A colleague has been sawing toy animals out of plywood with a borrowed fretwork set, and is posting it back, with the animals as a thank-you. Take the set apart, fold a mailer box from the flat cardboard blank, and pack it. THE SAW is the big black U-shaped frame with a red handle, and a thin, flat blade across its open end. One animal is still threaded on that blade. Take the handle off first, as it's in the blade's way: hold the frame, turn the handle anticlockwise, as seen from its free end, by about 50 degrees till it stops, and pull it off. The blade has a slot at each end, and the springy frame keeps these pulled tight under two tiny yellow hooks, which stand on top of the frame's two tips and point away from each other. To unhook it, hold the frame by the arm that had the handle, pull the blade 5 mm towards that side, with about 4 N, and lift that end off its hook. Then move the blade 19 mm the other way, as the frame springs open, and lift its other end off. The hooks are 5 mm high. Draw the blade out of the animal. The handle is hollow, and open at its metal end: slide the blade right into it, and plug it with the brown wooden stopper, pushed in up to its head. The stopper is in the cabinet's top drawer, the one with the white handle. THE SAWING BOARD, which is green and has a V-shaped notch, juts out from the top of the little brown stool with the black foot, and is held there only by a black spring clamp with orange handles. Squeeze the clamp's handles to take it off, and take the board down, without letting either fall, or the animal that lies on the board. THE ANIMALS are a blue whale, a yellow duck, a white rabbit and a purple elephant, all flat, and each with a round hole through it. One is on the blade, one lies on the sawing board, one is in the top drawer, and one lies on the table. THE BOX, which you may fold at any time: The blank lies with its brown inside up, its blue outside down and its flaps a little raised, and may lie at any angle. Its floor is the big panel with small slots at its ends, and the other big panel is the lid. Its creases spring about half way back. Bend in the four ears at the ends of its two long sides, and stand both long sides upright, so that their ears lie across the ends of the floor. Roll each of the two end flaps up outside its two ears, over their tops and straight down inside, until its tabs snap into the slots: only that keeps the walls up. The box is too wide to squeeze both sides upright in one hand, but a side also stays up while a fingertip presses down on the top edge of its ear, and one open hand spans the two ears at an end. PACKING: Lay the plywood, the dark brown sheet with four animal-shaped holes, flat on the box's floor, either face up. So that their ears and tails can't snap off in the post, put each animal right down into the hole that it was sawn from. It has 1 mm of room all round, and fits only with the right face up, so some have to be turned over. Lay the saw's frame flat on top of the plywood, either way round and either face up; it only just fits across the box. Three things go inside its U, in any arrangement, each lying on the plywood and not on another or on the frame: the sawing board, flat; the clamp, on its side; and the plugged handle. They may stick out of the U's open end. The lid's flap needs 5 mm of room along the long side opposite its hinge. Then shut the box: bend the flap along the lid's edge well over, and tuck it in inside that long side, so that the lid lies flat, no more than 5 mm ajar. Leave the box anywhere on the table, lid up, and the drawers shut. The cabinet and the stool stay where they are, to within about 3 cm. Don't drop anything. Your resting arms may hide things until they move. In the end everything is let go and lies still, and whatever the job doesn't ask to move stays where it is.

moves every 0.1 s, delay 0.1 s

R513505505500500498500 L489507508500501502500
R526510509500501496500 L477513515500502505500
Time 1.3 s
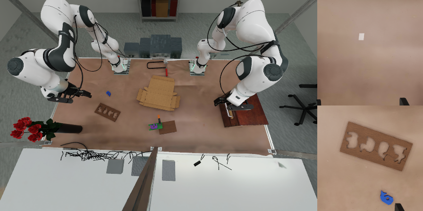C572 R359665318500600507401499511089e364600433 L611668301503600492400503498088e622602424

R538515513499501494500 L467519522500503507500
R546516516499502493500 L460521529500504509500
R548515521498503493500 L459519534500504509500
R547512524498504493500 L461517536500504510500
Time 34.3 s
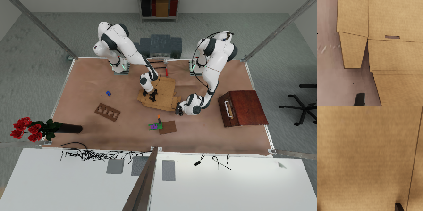C572 R490770358530595494524499597089e417628425 L552760316480594527518477596000e607632392

R499512498 L486508493500503503500
R499512498 L479502498500503502500
R499512498 L473499502500503502500
R499512498 L469498505
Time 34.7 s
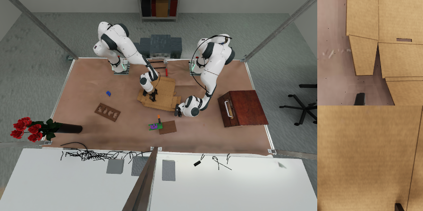C572 R490770358530595494524499597089e417628425 L548763315479594527520478595000e605636390

R499512498 L469496507
R499512498 L470495507
R499512498 L473491509
R499512498 L476487510
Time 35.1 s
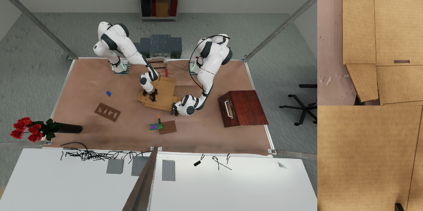C572 R490770358530595494524499597089e417628425 L540762317480594526522478595000e601637391

R499512498 L477485512
R499512498 L477482513
R499512498 L475484512
R499512498 L473486512
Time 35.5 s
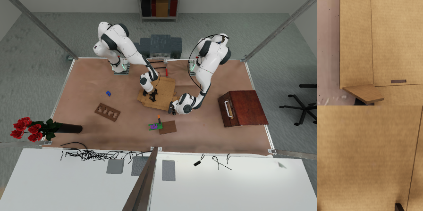C572 R490770358530595494524499597089e417628425 L533759319479594526522479595000e599636392

R499512498 L471491511
R499512498 L470494510
R499512498 L475489507
R499512498 L481485504
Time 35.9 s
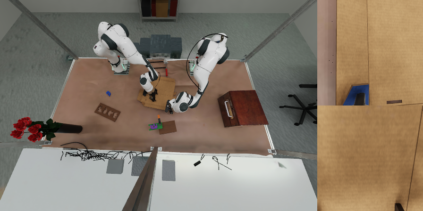C572 R490770358530595494524499597089e417628425 L527757322479594526522479595000e597636393

R499498498 L490474501
R499484498 L498465499
R499470498 L504457499
R498457498 L507452500
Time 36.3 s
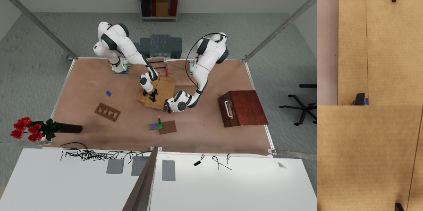C572 R490770358530595494524499597089e417627425 L523752322479594526522479595000e596634395

R503451500 L519460501497499497540
R507450502 L529471501492500494540
R518463501 L538483503488501491540
R525477500 L540490506487501491540
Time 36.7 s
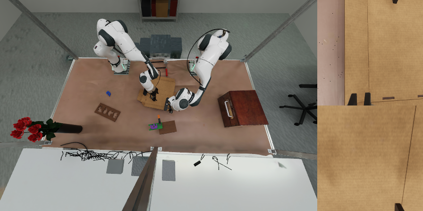C572 R493759356532595493523499597089e415623428 L526741320481596522521483596019e598629398

R526489497 L535493509489501492540
R525498494 L530494510491500493540
R521505491499499502500 L525494509492500494538
R518508490498499502500 L521495507493500495526
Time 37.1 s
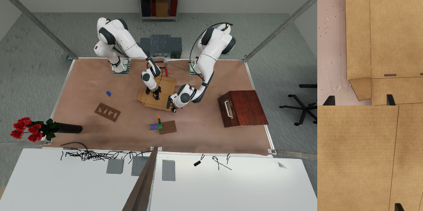C572 R502753357532594495523498597089e416623430 L534740319488599511521491597068e600622403

R515509489498499502500 L518495507494500496514
R513508490498499503500 L516496506495500496500
R511505492499499503500 L515496506496500496500
R510504492499499502500 L514496506496500497500
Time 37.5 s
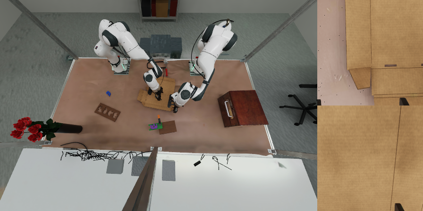C572 R507755355532595494523498597089e420627430 L538739320492600506521496598087e600619406

R509503492 L513496505496500497500
R507503492 L513496505496500497500
R505503493498499502500 L512496505497500497500
R503503494498499502500 L509497506497500498500
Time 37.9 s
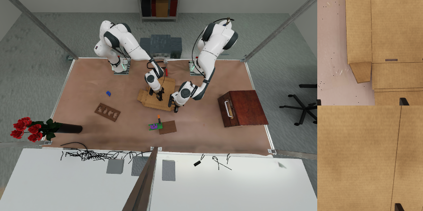C572 R510755355532594495523498597089e421629429 L540739319494600503521498598087e601618407

R500502495498499502500 L508497506
R499502495498499502500 L507498506
R498502495499499502500 L507498505
R498501495 L507497505
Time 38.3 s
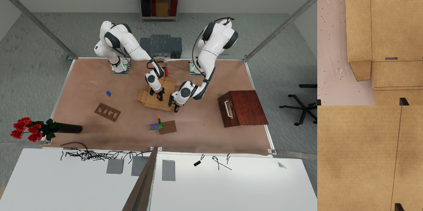C572 R511755354532595494522498597089e422630429 L540739320494600502521499598087e601617408

R498501496 L506497505
R499501497 L504497504
R499501498 L502498502
hold
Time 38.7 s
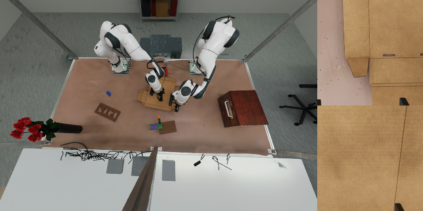C572 R511756353531595494522500598089e422630429 L542738321495600501521500598087e601615410

hold
L499502499
L499502499
L499502498
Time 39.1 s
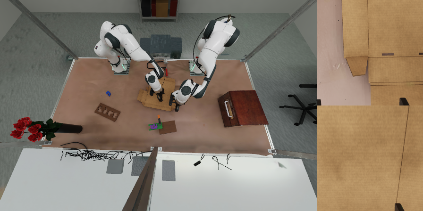C572 R510756353530595494522500598089e422630429 L542737321495600501521500598087e602615410

L499502498
L499502498
L499502498
L499502498
L499502498
L498502498
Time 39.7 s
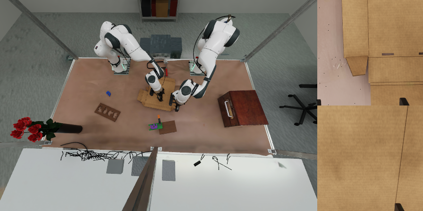C572 R510756353531595494522499598089e422630428 L542737321495600501521500598087e602615410

L498501498
L498501498
L499500498
L499500498
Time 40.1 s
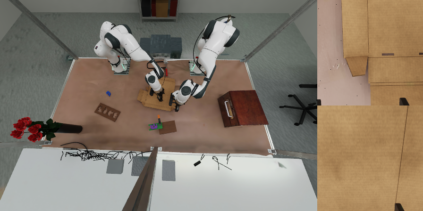C572 R510756353531595494522499598089e422630428 L542738321495600501521500598087e602615410

L499499498
L499499498
hold
hold
hold
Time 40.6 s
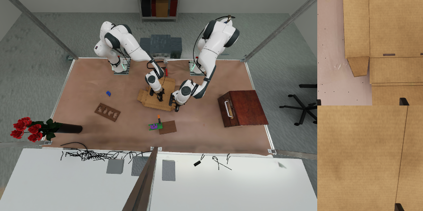C572 R510756353531595494522499598089e422630428 L542738321495600501521500598087e601615410

hold
hold
R504509499 L495514502
R508518498 L489527503
R511527496 L483539503
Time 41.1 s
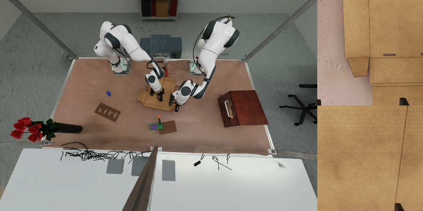C572 R511756353531595494522499598089e422631428 L541739321495600501521500598087e601616409

R512533494 L481547502
R512536492 L482550500
R510532492 L488545498
R508526493 L493539497
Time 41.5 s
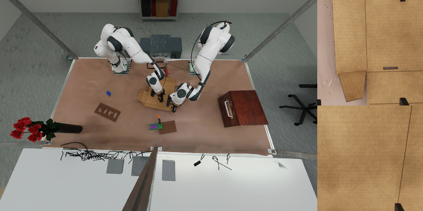C572 R513765353530595495521499598089e424636426 L536754323495600502522499598087e597623404

R507518494 L497523496
R506512495 L499510496
R505509496 L500500496
R504508497 L500496497
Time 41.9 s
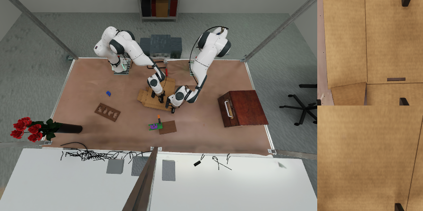C572 R513769353529595495521499598089e426640425 L536761322495600502522499598087e595627401

R504509497 L500496499
R504511497 L501497501
R504513497 L502498502
R504516497 L502498503
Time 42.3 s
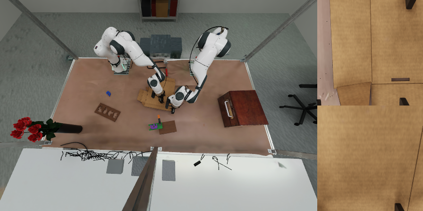C572 R513770353529595495521499598089e426640425 L535760321495600501521500598087e595627401

R504517497 L502499503
R503520498 L502499503
R502520498 L503499509
R502520498 L504499514
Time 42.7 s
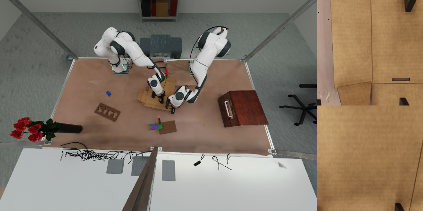C572 R514770352530595494522499598089e426641424 L535760321495600501521500598087e595627401

R501520499 L506499519
R501520499 L506498521
R501520499 L506495522
R501520499 L506492522
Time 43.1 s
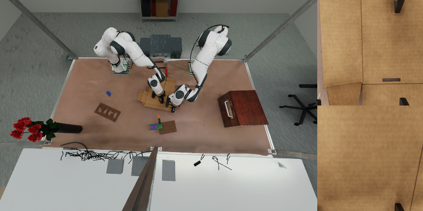C572 R514770352530595494522499598089e426641424 L536760325495600501521500598087e595624403

R501520499 L506491521
R501520499 L506490521
R500520500 L506492523
R500520500 L506494525
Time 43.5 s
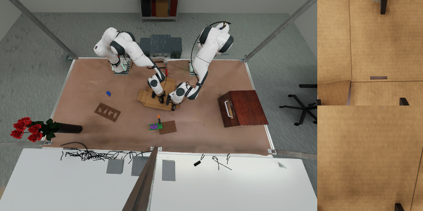C572 R514770352530595494522499598089e426641424 L537758329495600500521501598087e596621406

R500520500 L506497527
R500520500 L506498528
R500520500 L506501528
R500520500 L506502529
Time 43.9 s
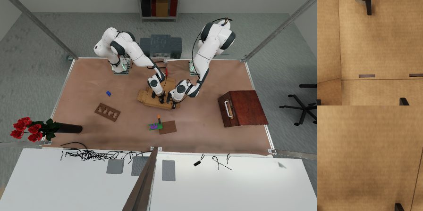C572 R514770352530595494522499598089e426641424 L538756334495600499521502598088e598618409

R500520500 L506504528
R500520500 L505506526
R500520500 L504507524
R500520500 L503506519
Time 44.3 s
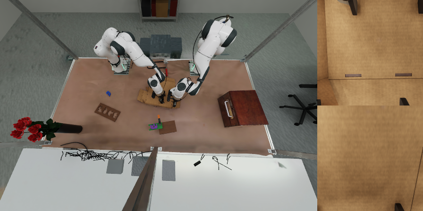C572 R514770352530595494522499598089e426641424 L540756339495600499521502598088e598615411

R500520500 L503507517
R500520500 L503508516
R500520500 L503510516
R500520500 L502510516
